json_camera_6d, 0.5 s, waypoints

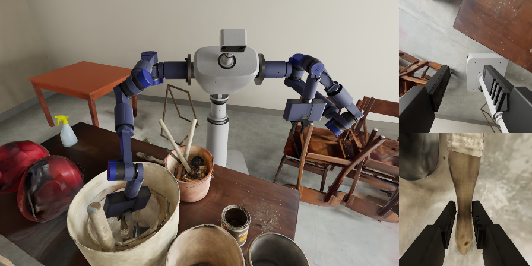R -301 324 843, -39 72 57, -79 5 -60, 17. L 444 -11 981, 0 82 57, -100 1 -1, 35. Base. Camera 862, 0 -83 -56
{"right": {"position": [-0.301, 0.324, 0.843], "rotation": [0.464, 0.690, -0.555, -0.795, 0.049, -0.605], "gripper": 0.017}, "left": {"position": [0.444, -0.011, 0.981], "rotation": [0.018, 0.565, -0.825, -1.000, 0.011, -0.015], "gripper": 0.035}, "base": [0.000, 0.000, 0.000]}

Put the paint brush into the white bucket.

{"right": {"position": [-0.301, 0.333, 0.846], "rotation": [0.463, 0.687, -0.560, -0.797, 0.046, -0.602], "gripper": 0.000}, "left": {"position": [0.444, -0.011, 0.981], "rotation": [0.017, 0.565, -0.825, -1.000, 0.009, -0.015], "gripper": 0.034}, "base": [0.000, 0.000, 0.000]}
